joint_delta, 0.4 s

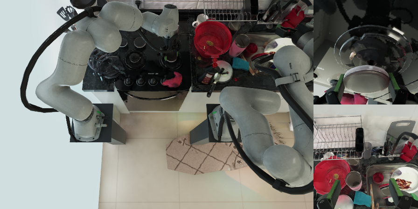R joints -7 -70 -42 -173 -11 158 -32, 352 -612 439, 84 0 -55, 0 -100 -1, 90. L joints -28 52 -21 -87 -2 124 -70, 406 -96 41, -38 -7 -92, 47 -87 -13, 80. Camera -249 9 1227, 27 -1 -96, 0 -100 1

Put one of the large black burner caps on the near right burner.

L495528503519504519510459
